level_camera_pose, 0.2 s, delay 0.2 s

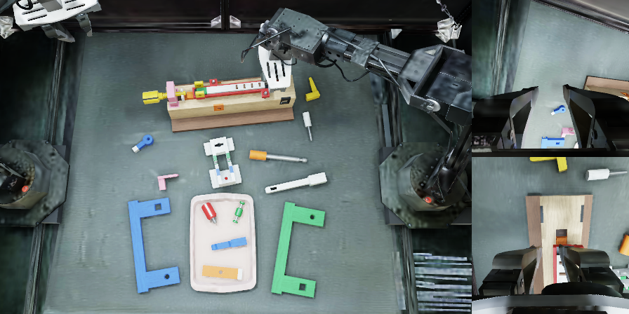R 86 885 423, 1 100 0, 9 0 -100, 20. L -313 765 456, 6 99 9, 96 -8 27, 29. Camera 993, 1 97 25, 100 -1 0
R521721356501600500509500400020 L422691364506599509596492527029

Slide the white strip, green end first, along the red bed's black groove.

R520721355500600500510500400020 L422691364505599509596492527030
